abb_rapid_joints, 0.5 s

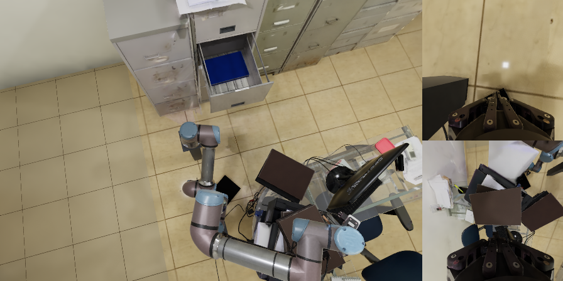R joints 65 -97 68 -82 -95 -28, 480 -413 1335, 28 -24 -93, -1 97 -25, 1. L joints -20 32 64 -192 -88 -114, -12 -155 63, 1 -11 -99, -9 99 -11, 4. Camera 39 -107 2306, 6 23 -97, 97 -26 0
T_ROB_R: MoveAbsJ [64.9,-96.9,68.1,-81.6,-95.4,-28.1], vmax, fine, tool0;
T_ROB_R: g_MoveTo 0.9;
T_ROB_L: MoveAbsJ [-19.9,32.5,64.2,-192.5,-88.3,-114.2], vmax, fine, tool0;
T_ROB_L: g_MoveTo 4.0;

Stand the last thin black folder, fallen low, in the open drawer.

T_ROB_R: g_MoveTo 0.3;
T_ROB_L: MoveAbsJ [-20.2,39.9,48.5,-185.0,-88.2,-111.5], vmax, fine, tool0;
T_ROB_L: g_MoveTo 0.1;
